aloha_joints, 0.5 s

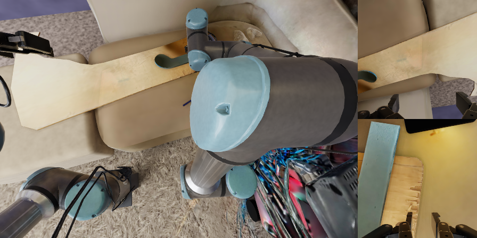R joints 87 -72 112 -134 -99 -119, 560 -193 59, 7 -15 -99, -90 -43 0, 33. L joints 71 -126 111 -102 -81 -16, 379 306 414, 47 1 -88, 1 100 2, 88. Camera 77 -11 743, 28 -9 -96, -11 -99 6
[1.241, -2.191, 1.938, -1.780, -1.411, -0.280, 1.00, 1.510, -1.254, 1.947, -2.347, -1.719, -2.085, 0.37]

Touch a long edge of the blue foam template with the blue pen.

[1.241, -2.191, 1.938, -1.780, -1.411, -0.280, 1.00, 1.608, -1.508, 2.390, -2.572, -1.791, -2.064, 0.37]
